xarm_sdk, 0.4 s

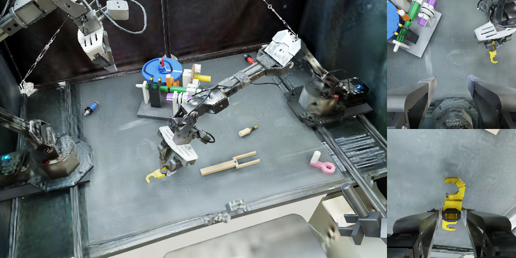R -144 147 55, -12 36 -92, -95 -30 1, 29. L 19 237 351, 0 -38 -93, -100 0 0, 39. Camera -712 228 864, 64 -19 -74, -29 -96 0
right.set_servo_cartesian([-144.2, 146.6, 54.7, 179.5, 22.6, -72.9])
right.set_gripper_position(402)
left.set_servo_cartesian([19.3, 237.3, 351.0, 179.9, -22.2, -89.9])
left.set_gripper_position(550)

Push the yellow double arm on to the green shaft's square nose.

right.set_servo_cartesian([-144.5, 149.0, 68.0, 179.6, 23.8, -73.2])
right.set_gripper_position(0)
left.set_servo_cartesian([19.3, 237.3, 350.8, 179.9, -22.1, -89.9])
left.set_gripper_position(548)
